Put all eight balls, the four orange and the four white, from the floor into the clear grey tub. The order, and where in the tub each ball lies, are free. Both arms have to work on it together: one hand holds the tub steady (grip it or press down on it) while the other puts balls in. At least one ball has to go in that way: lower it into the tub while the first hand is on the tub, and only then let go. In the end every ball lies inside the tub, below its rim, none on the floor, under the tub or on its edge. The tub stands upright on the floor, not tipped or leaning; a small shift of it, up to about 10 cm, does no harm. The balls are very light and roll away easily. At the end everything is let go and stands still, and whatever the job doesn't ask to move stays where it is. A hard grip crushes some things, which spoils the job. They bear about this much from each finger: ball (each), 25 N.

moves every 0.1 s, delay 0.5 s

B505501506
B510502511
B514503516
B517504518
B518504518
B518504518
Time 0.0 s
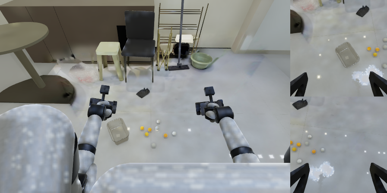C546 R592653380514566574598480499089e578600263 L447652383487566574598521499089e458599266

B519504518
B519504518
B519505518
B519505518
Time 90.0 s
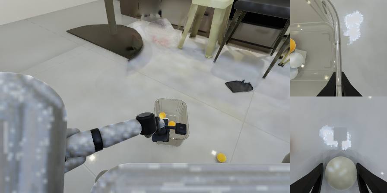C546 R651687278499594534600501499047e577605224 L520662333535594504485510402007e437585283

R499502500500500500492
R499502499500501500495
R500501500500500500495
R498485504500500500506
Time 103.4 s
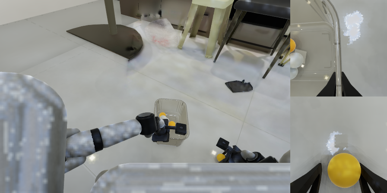C546 R589688318466591524563502578051e589600227 L520662333535594504485510402007e437585283

R501499502500500500492
R501500501500500500492
R500500501500500500495
R500500500500500500495
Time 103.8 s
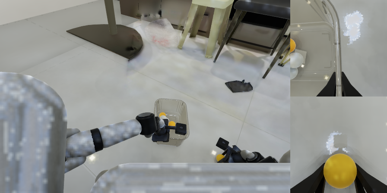C546 R588688318467591525562501578037e589600227 L520662333535594504485510402007e437585283

R498486501500498501506
R496471502501495501500
R482461512502492502500
R470463516500492503500
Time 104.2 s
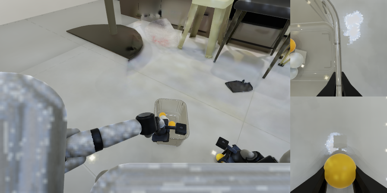C546 R588688319467591525562501578033e589600227 L520662333535594504485510402007e437585283

R475479509499495503500
R490493503500497501500
hold
R500502498
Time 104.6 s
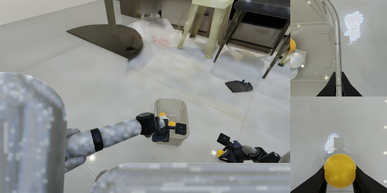C546 R587677323466590526559499581033e591598227 L520662333535594504485510402007e437585283

R500502498
R500503497
R500502497
R500502498
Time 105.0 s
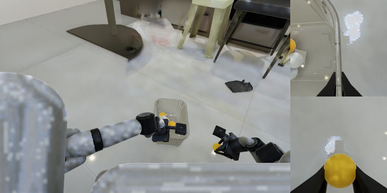C546 R580672325462589524555500584033e593597228 L520662333535594504485510402007e437585283

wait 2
R498489510499499499500
R496477520499497498500
R491466538500495496500
R489462549500495494500
R485462550500495494500
R484462549501495494500
R482471540501496494500
R482478534500497495500
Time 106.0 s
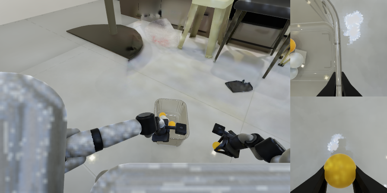C546 R579668327462591520553504585033e595596232 L520662333535594504485510402007e437585283

R480482529500497496500
R476486527500498497500
R473487527500498497500
R470489524500497497500
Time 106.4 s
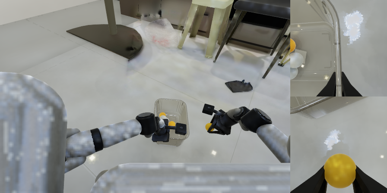C546 R572655345468593515547502588033e599592250 L520662333535594504485510402007e437585283

R468491520500497497500
R466493518501497496500
R464496515500497497500
R464502512500497497500
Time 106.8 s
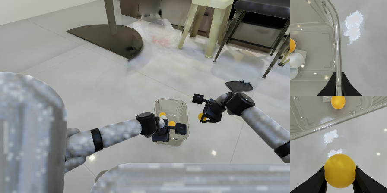C546 R564650354473595512543501590033e597589263 L520662333535594504485510402007e437585283

R466507510500498497500
R466510507500498497500
R473518506500498497500e479502515
R480525507501498497500e480504512
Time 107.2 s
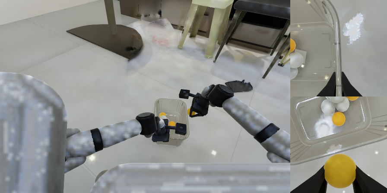C546 R551649360477597509539501592033e591588274 L520662333535594504485510402007e436585283

R485528505500498498500
R487530503
R490532505
R494524504
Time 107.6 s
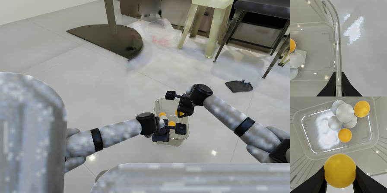C546 R538653362481598505535502593033e582589281 L520662333535594504485510402007e436585283

R496524501
R496523504
R496520504
R496516501
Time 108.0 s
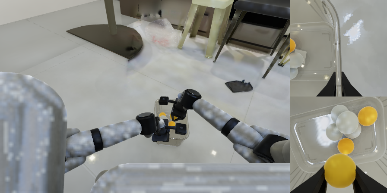C546 R533664364483599504533502594033e575590285 L520662333535594504485510402007e436585283

R497507503502500500521
R498501504502500500521
R499499503502500500514
R499500503
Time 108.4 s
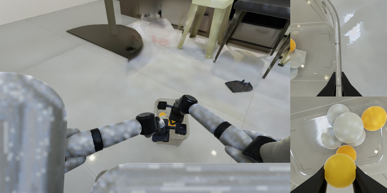C546 R533674364483599504533502594033e570593285 L520662333535594504485510402007e437585283

R500500503
R499500504
R499500503
R500483501
